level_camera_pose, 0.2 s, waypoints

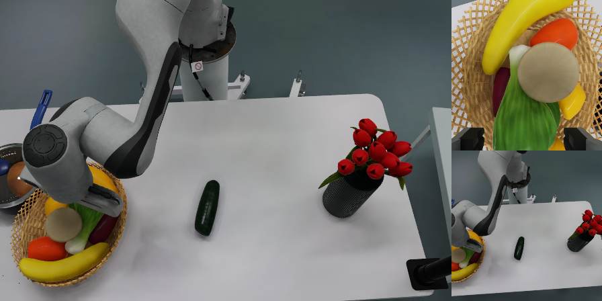R -316 816 306, -12 99 4, -94 -13 33, 67. Camera 967, 1 88 47, 100 -1 0
R421704326488599504406487533067

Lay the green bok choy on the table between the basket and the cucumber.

R421706326487599505407487533067
